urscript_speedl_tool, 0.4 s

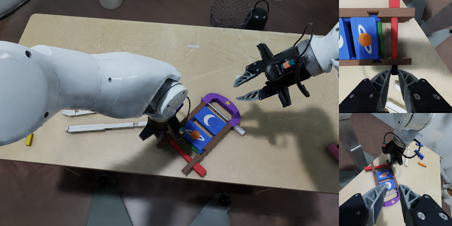R 176 526 299, -67 74 -3, -35 -29 89, 24. L -20 700 256, 1 100 -1, -72 0 -70, 13. Camera 745, 0 91 41, 100 0 0

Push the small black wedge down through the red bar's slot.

speedl(in_tool([0.000, 0.000, 0.000, 0.00, 0.00, 0.00]), a=5) # right
rq_move(176) # right
speedl(in_tool([0.000, 0.000, -0.004, 0.00, 0.00, 0.00]), a=5) # left
rq_move(163) # left
